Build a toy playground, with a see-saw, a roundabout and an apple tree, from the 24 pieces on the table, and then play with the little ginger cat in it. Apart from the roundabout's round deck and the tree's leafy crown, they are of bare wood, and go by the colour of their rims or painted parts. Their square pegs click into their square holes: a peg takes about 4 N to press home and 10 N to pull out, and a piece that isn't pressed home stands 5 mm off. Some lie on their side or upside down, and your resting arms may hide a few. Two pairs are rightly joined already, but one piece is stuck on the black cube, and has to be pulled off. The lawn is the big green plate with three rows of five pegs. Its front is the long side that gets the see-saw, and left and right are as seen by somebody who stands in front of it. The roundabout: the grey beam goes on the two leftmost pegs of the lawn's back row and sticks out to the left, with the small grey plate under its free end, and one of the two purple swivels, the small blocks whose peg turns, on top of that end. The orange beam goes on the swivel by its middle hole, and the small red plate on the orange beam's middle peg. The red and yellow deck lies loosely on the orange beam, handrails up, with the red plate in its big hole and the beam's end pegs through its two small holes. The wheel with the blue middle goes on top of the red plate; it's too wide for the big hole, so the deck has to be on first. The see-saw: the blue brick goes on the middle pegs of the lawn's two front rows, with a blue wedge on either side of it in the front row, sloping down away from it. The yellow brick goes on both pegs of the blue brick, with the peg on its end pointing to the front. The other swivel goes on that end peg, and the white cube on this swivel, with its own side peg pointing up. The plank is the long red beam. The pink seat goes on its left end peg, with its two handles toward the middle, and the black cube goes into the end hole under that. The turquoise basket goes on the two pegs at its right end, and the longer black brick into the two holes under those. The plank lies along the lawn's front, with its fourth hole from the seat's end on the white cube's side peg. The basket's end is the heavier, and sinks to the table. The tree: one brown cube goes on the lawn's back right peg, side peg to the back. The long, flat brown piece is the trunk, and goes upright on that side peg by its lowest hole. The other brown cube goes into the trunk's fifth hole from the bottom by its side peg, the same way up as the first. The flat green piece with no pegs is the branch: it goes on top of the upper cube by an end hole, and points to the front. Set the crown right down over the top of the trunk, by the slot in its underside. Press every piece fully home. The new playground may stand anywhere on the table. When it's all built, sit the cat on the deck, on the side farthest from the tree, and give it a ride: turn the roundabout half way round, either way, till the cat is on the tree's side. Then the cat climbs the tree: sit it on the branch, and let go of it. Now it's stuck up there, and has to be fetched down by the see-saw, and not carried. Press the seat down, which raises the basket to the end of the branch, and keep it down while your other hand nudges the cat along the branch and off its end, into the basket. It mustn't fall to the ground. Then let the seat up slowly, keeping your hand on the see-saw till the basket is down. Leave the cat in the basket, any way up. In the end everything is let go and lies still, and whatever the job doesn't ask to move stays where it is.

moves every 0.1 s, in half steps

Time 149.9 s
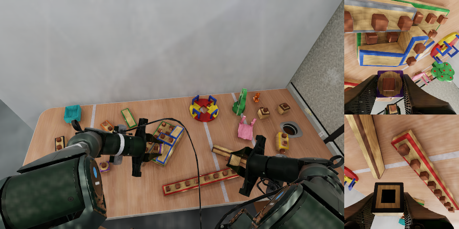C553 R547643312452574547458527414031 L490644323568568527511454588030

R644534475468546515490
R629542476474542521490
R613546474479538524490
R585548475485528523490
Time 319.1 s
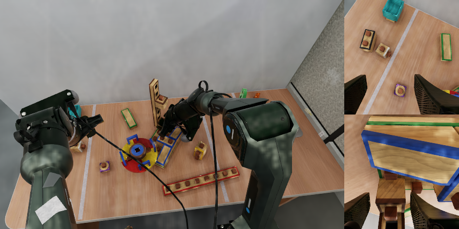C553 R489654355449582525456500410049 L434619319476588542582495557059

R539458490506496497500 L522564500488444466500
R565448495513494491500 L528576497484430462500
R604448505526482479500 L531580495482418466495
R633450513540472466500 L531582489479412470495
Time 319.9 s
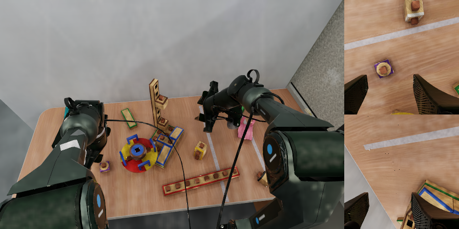C553 R525638356465585540487538409053 L443641319479598506505495600057

R654460473531460441505 L517556478486434502500
R653460464527460439500 L513554477487444505500
R650462454521462436500 L504550478489464505500
R649462446517464433500 L498548482492480503500
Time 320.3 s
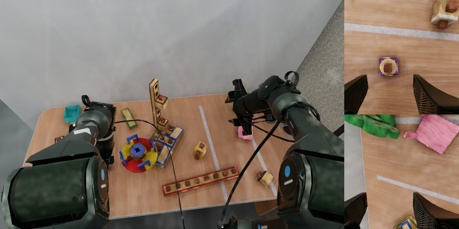C553 R550631350484587547520549415056 L444650316477597495476500597057

R644462435511464433500 L495536487496492502500
R641462427505464432500 L497526492
R634462416497466431500 L497514492
R629462409491466431500 L497510490
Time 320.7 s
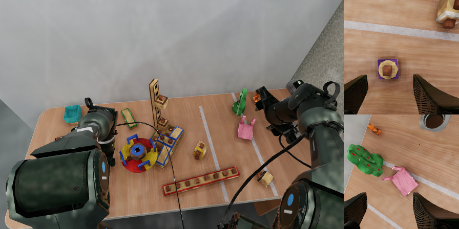C553 R573624338507588548551538423056 L444653316476597495476499597057

R612464410487470436500 L499508490
R598466412484474442500 L499506490
R577472422485480452500 L499506490
R562478432484482460500 L499506490
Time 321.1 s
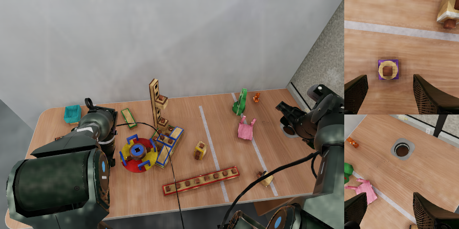C553 R588619324526586543569514429056 L444653316476597495475499597057

R544482448487486470500 L499506490
R534486462490488477500 L499502494
R523490474494492483500
R516494484497494488500
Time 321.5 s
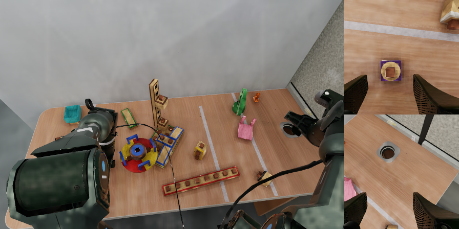C553 R593617318533586539573503432056 L444654315476597494475500597057

R509496493499496492500
R506498497501498494500
R506498501
R504496500
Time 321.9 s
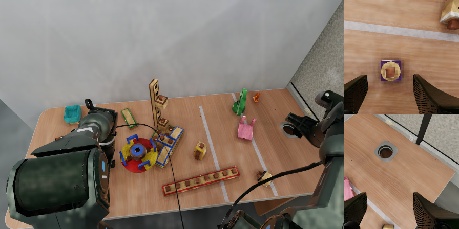C553 R594617317534586538574501432056 L444654315476597494475500597057

R504496502
R504496502
R504498502
R504498502
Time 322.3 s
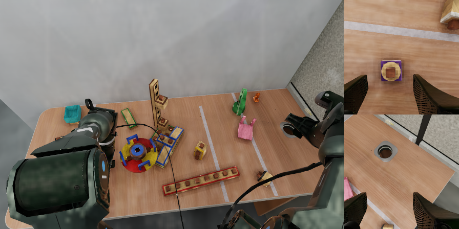C553 R594617316535585539574500432056 L444654315476597493475500597057

R504496504
R504496504
R502498502
hold
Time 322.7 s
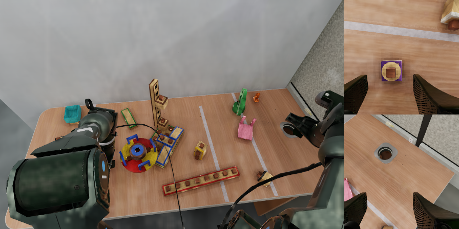C553 R594617317536585539574500433056 L444654315476597493475501597057

hold
L498508498500498500500
L496516498
L494530497
L492538499
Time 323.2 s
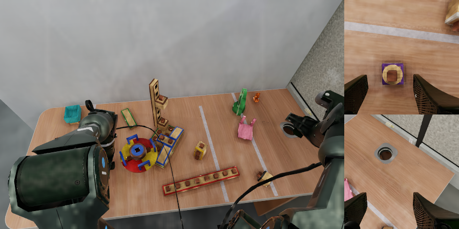C553 R594617317536585539574500433056 L443656314476597492474502597057

L492538499
L492534501
L496524502
L498516504
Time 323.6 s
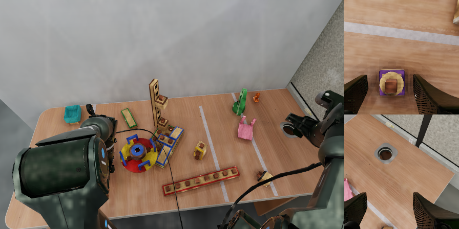C553 R594617317536585539574500433056 L442661314476597492474502597057

L500510504502498500460
L500506502502498500460
L500504502502500500460
L502504502502500500471
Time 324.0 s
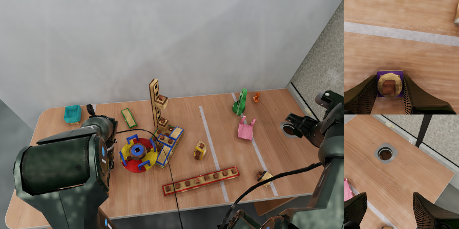C553 R594617317536585540574500433056 L441661314476597492474502596031

L502504502502500500471
L502504502502500500471
hold
hold
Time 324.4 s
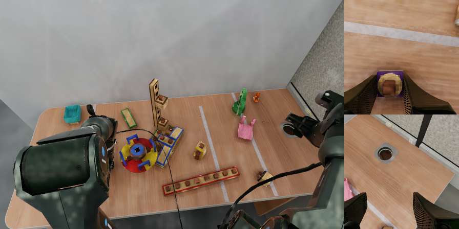C553 R594617317536585540574500433056 L441661314476597492473501596031

L500488500
L500472498
L502440500
L502412504502502500490
L516378520510518497490
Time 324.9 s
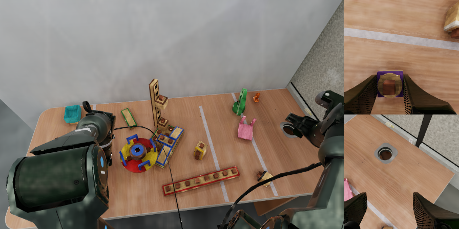C553 R594617317536585539574500433056 L441653315475596494475500597031

L529358533519534496490
L552358538521554496490
L568368538521568496490
L583402533512580497490
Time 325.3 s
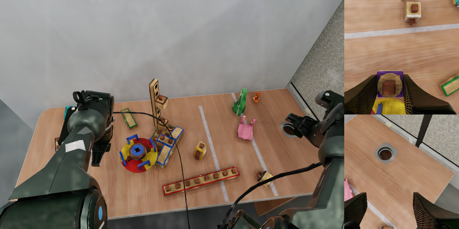C553 R594617317536585539574500433056 L448633321476596511503489599031

L589430530506588497490
L595458529502590500490
L598470527500592500490
L598480525500590502490
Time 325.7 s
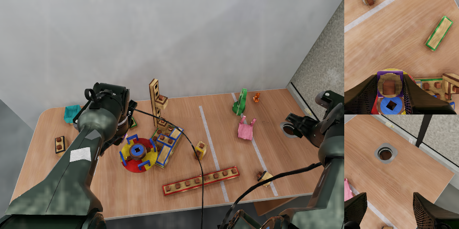C553 R594617317536585539574500433056 L462628325484597520550490586031

L598484525500590502490
L602492525500592504490
L604498525500592504490
L606504520500592504490
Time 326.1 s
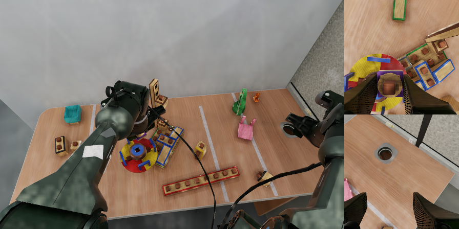C553 R594617317536585539574500433056 L477629328493597523586494551031

L607504514500592504490
L608504508502592504490
L610504502504592502490
L611504496506590503490
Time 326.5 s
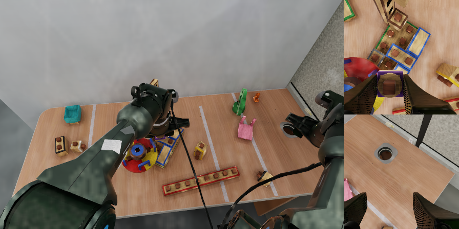C553 R594617317536585539574500433056 L493632328502597522600498502031

L612504490506590503490
L606508485506584503490
L600510483506578501490
L587516479506558499490
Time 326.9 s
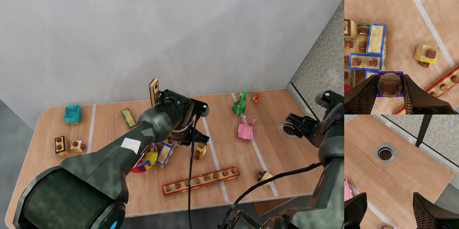C553 R594617317536585539574500433056 L508635325509597521590501457031

L577524478504544496490
L557528478502524496490
L542528480500512496490
L528518487500504496490
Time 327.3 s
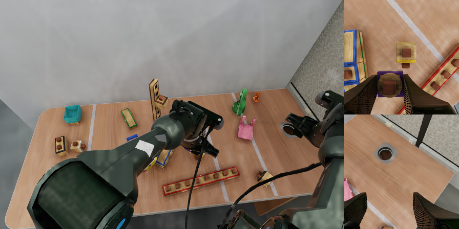C553 R594617317536585539574500433056 L516640322512597520583501445031

L521508492
L514500498
L512496499
L510494501
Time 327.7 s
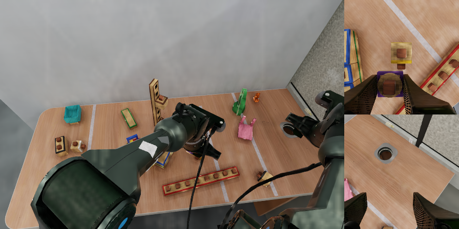C553 R594617317536585539574500433056 L517642321512597520583501445031

L508494501
L508494501
L508494501
L506494501
L506494501
L506494501
L504494500
L504496502
L502496502
hold
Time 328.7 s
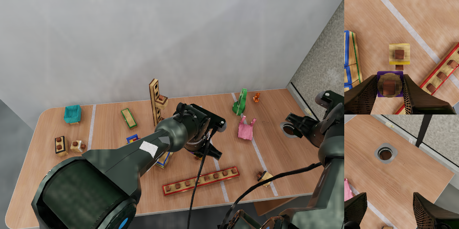C553 R594617317536585539574500433056 L518641321513597520583501444031

hold
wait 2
L507498511
L514498522
L519500530
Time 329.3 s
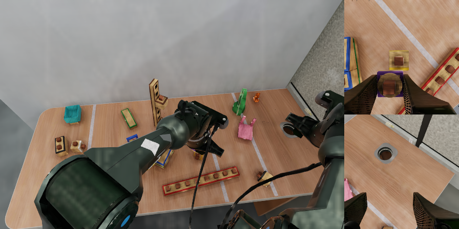C553 R594617317536585539574500433056 L520640324514596522583500445031

L521506530
L518510522
L515512514
L510512505
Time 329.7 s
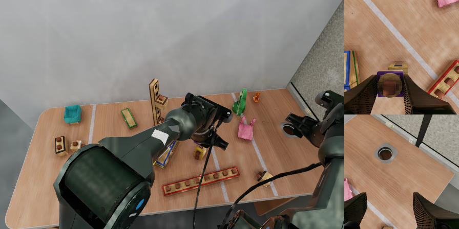C553 R594617317536585539574500433056 L523640328515596522583500445031

L508512499
L505512494
L503510492
L499510492
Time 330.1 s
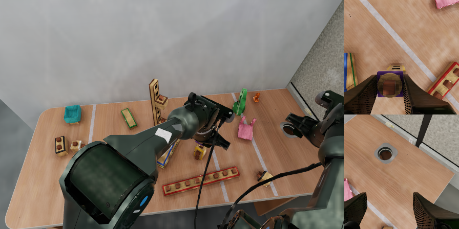C553 R594617317536585539574500433056 L524641328515596522583500444031

L499510494
L497508494
L497508494
L496506496
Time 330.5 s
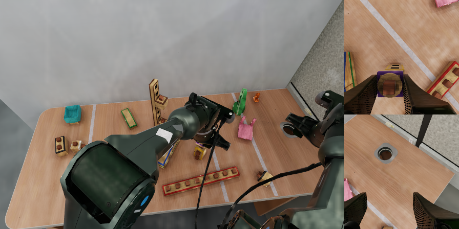C553 R594617317536585539574500433056 L525641328514597521583500445031

L496506498
L498504500
hold
hold
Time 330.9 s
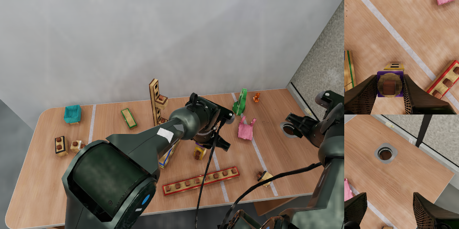C553 R594617317536585539574500433056 L524642328514597520583500445031

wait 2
L500500498
L500502496
L503504494
L502504496
L500504496
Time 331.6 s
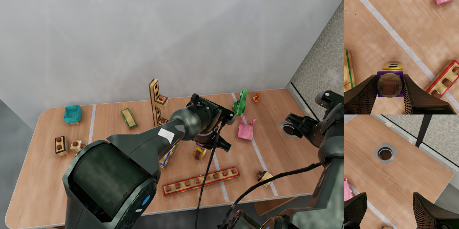C553 R594617317536585539574500433056 L525642327513597520583500445031

L498506498
L498506498
L498504498
hold
hold
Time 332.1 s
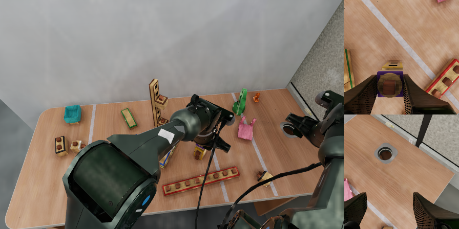C553 R594617317536585539574500433056 L525643327513597520583500445031

hold
hold
hold
hold
L502498500
L502498500500502500490
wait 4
L500500502
L500502502
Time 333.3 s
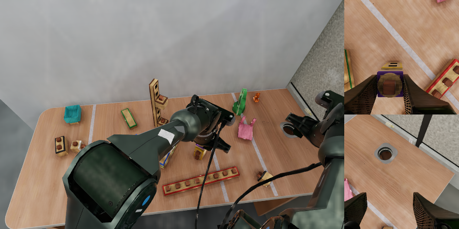C553 R594617317536585539574500433056 L525643327513597520583500445031

L500504502
L500504502
L500506500
L500508500
L498510498
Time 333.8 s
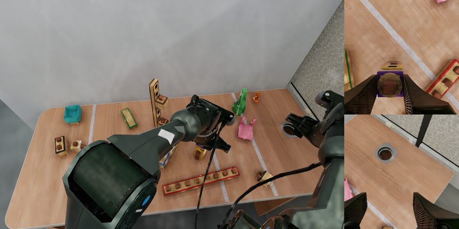C553 R594617317536585539574500433056 L525643327514597521583500444031

L496514496498500502490
L494514495
L496510496
L496510498
L496510498
L496508498
L496508498
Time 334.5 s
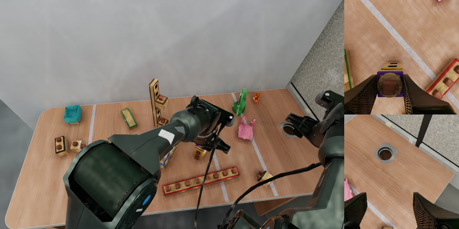C553 R594617317536585539574500433056 L525644327513597520583500444031

L496508498
L498506498
hold
hold
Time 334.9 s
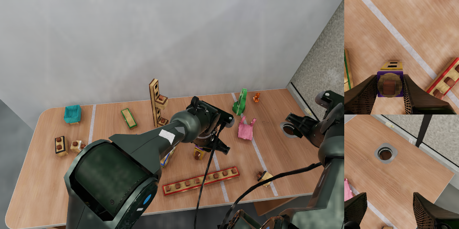C553 R594617317536585539574500433056 L524644326513597520583500444031

hold
L498506500
L498512498498500502490
L498518498
L496524496
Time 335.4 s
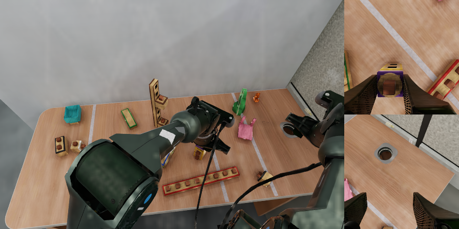C553 R594617317536585539574500433056 L525645327514597521583500444031

L493528491496498504490
L493532491494498503490
L493526491494498503490
L493522489494500503490
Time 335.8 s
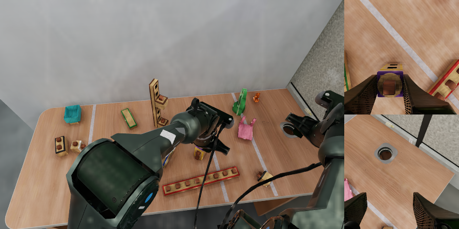C553 R594617317536585539574500433056 L525646327514597521583500444031

L495522491493500505490
L497522494494500503490
L496516496496498504490
L498508498498500502490
L500502498500500500490
L502496500
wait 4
L500498500500500500520
L500498500500500500521
L500498500500500500517
hold
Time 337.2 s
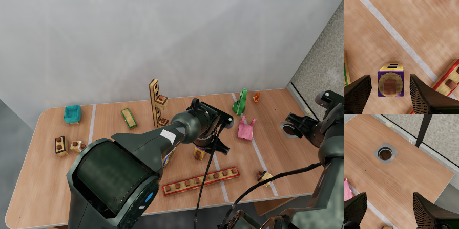C553 R594617317536585539574500433056 L525646327514597521583500444048

hold
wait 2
L498484498
L495468493
L475448493504504502500
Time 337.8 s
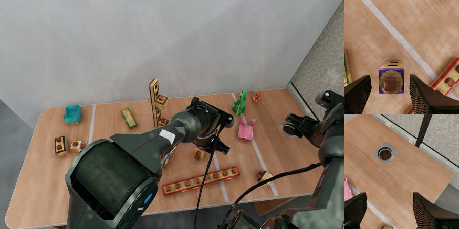C553 R594617317536585539574500433056 L524644326513597520583500444048

L456430495510508505500
L415424503515518514505
L381426507520524522505
L357432501521528530500
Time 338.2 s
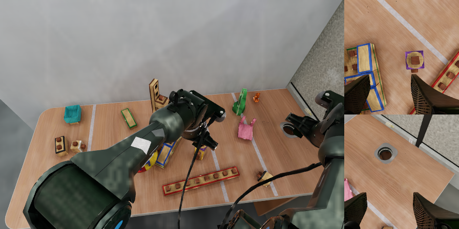C553 R594617317536585539574500433056 L511631327509596527577511437051

L348440489518530536500
L343452481512532541500
L342460477507532547500
L339478484496532552500
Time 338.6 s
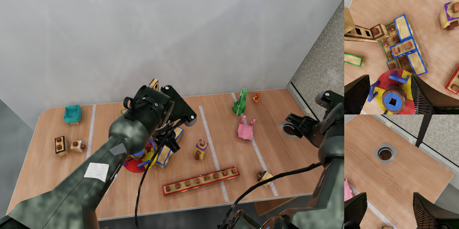C553 R594617317536585539574500433056 L486623325494594533560530426051

L338492494490530553500
L340514511480530554500
L343530521474530554500
L350550530464530550500
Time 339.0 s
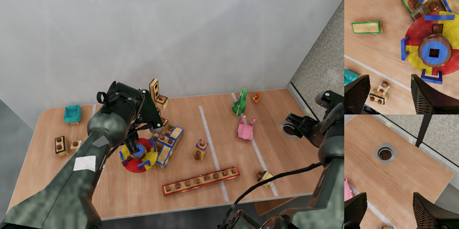C553 R594617317536585539574500433056 L460625327472593525537535414051

L357560541461530546500
L361568539458530538500
L364574531456530533500
L375574517457528525500
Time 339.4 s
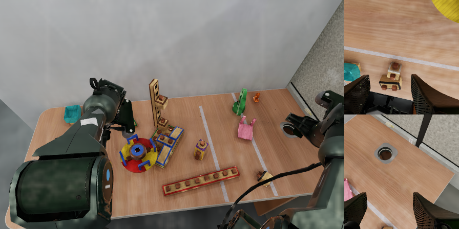C553 R594617317536585539574500433056 L437637332456589508518517403051

L388572508460526520500
L411562502468520513500
L428556500477516508500
L450544501487510505500
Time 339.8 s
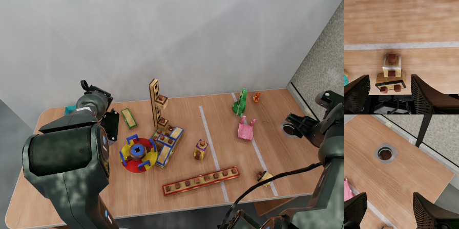C553 R594617317536585539574500433056 L423647332450587497507501400051

L466538502494508501500
L480526502
L488520501
L492512497
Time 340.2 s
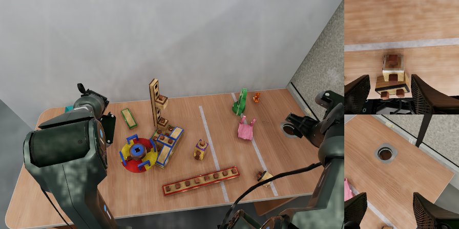C553 R594617317536585539574500433056 L420651333450587498505500400051

L496508496
L496508496
L499508494
L499506494
L499506494
L498506496
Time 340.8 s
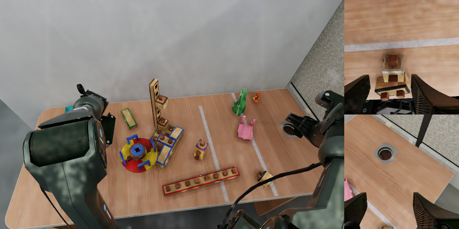C553 R594617317536585539574500433056 L419652333450587498505500400051

L498504496
hold
hold
hold
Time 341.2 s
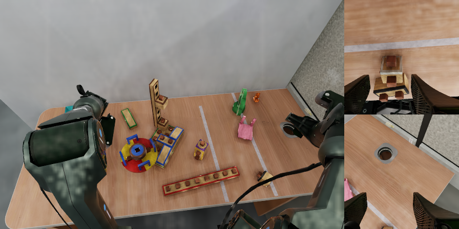C553 R594617317536585539574500433056 L419652332450587497505500400051

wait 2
L496508502500498502500
L492516501
L484528500
L478536500
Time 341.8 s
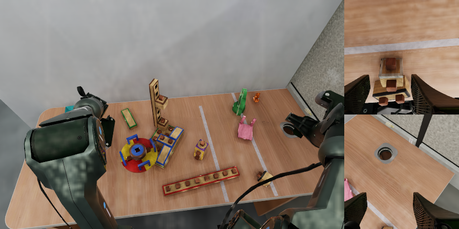C553 R594617317536585539574500433056 L417655332449586497504499400051

L478538500
L480534500
L486522500
L492514501
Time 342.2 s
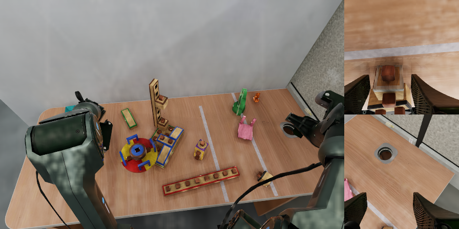C553 R594617317536585539574500433056 L414660332449586497504499400051

L496508502502498500460
L498504500502498500460
L500502500502496500462
L500502500502496500471
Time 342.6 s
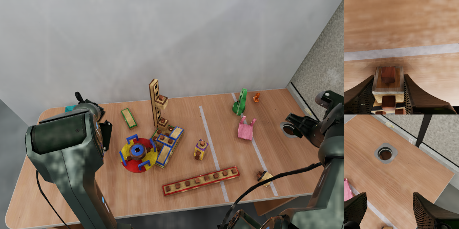C553 R594617317536585539574500433056 L414661332449586497504499400031

L500500500502498500471
L500500500502498500471
hold
hold
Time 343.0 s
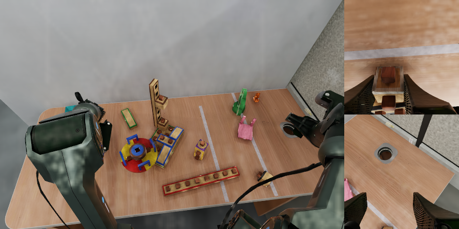C553 R594617317536585539574500433056 L414661332449586497505500400031

L504486500
L506472501
L516442500
L522416500
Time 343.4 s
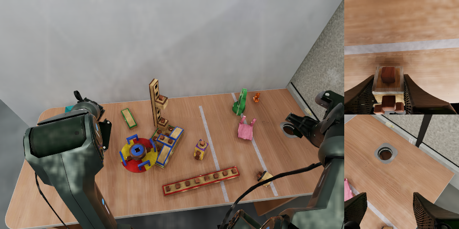C553 R594617317536585539574500433056 L415657332449586497505500400031

L562402505517496494490
L598400509532492487490
L627408502543490478490
L638418491545488473490
